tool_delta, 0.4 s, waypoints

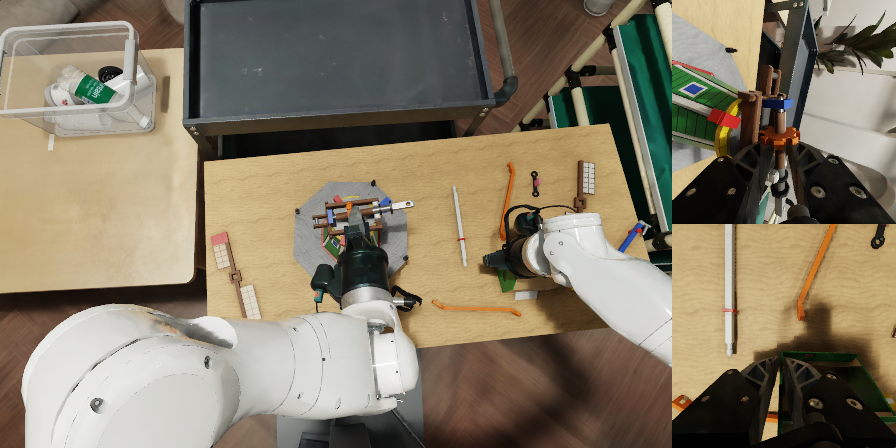R 356 820 116, -1 100 7, 100 0 8, 3. L 40 634 172, -4 39 92, -21 -90 38, 12. Camera 861, 0 97 24, 100 0 0

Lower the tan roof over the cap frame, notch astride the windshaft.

R501499490500500500497 L500500500500500500488
